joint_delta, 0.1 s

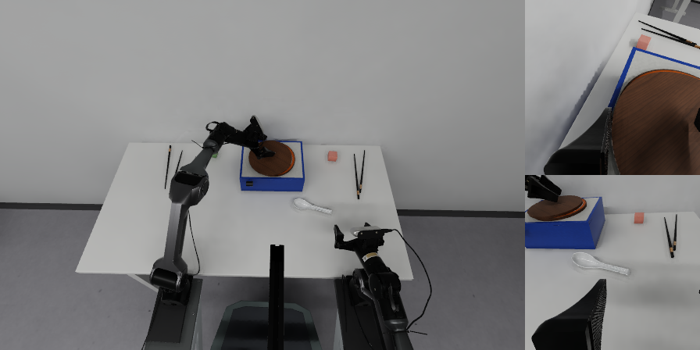R joints 3 1 2 9 26 -6, 167 -274 132, 90 13 -42, 11 -99 -7, 100. L joints -12 140 -123 -56 58 79, 524 4 130, 22 -78 -58, -95 -31 7, 91. Camera -194 15 988, 55 1 -83, 1 -100 -1

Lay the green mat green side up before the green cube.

L499513507489478523499
